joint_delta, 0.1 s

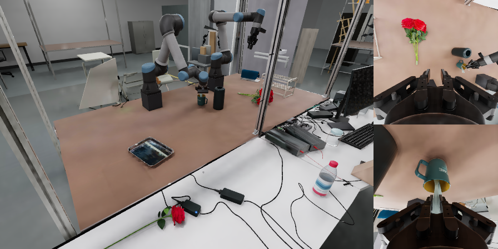R joints -159 -63 125 -125 -53 49, 250 -3 140, -56 44 -71, -61 -79 -1, 15. L joints -182 -108 108 -91 -106 -4, 368 456 499, 1 -28 -96, 3 -96 28, 28. Camera 1535 -1110 777, -70 51 -51, 59 81 -1

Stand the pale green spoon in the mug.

R501497499502501502485 L500500500500500500501
